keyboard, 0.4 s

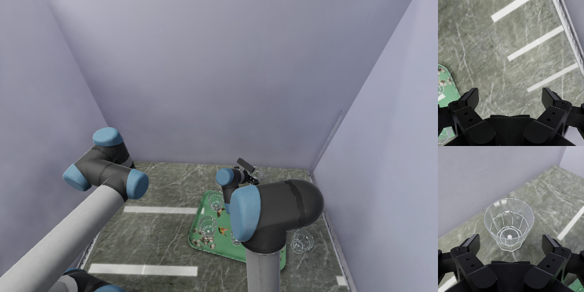R 182 879 647, 53 67 51, 69 0 -72, 85. L -341 704 451, 0 100 0, -86 0 52, 85. Camera 980, 1 71 71, 100 -1 0

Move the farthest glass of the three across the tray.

R> d9 f14 w13
